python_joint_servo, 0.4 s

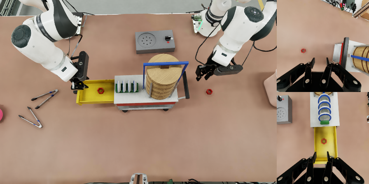R joints 35 5 -12 -120 17 130 -77, 516 -251 238, -1 21 -98, 100 2 0, 45. L joints -51 -8 31 -147 0 155 -31, 481 346 203, 22 -18 -96, 19 -96 22, 49. Camera 829 27 933, -35 -2 -94, 0 100 -2
right.servo_j([0.619, 0.095, -0.207, -2.096, 0.291, 2.267, -1.340])
right.gripper.move(0.045)
left.servo_j([-0.883, -0.147, 0.546, -2.561, -0.002, 2.712, -0.543])
left.gripper.move(0.049)

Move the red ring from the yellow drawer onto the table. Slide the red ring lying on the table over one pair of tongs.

right.servo_j([0.725, 0.262, -0.187, -1.882, 0.063, 2.156, -1.064])
right.gripper.move(0.046)
left.servo_j([-0.585, -0.087, 0.344, -2.684, 0.745, 2.883, -1.271])
left.gripper.move(0.050)
